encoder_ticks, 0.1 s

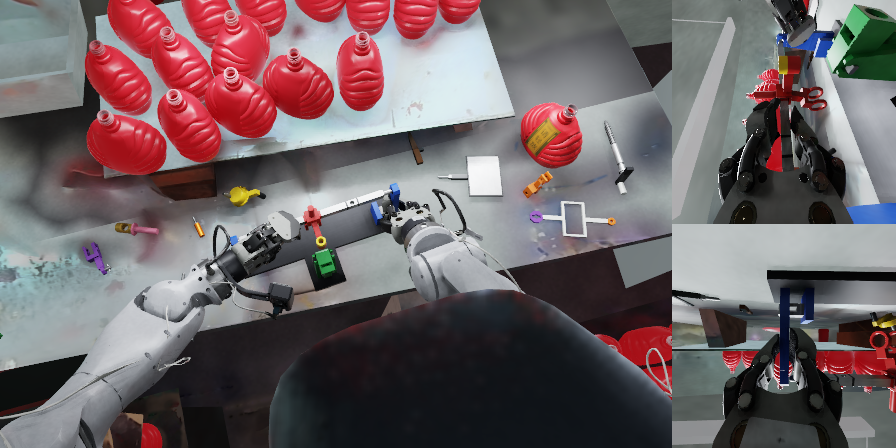R joints -75 -65 59 -101 110 -29 -47, 485 -166 78, 72 5 -69, -9 100 -2, 13. L joints 35 -58 0 -61 113 35 31, 475 33 130, 39 -92 -6, -8 3 -100, 13. Camera 163 35 1042, 31 -8 -95, -26 -97 0
1189,1304,2719,896,3299,1724,1515,13,2451,1386,2051,1357,3334,2446,2397,13

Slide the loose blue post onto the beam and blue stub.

1191,1298,2713,898,3293,1718,1511,0,2451,1386,2051,1357,3334,2446,2397,0
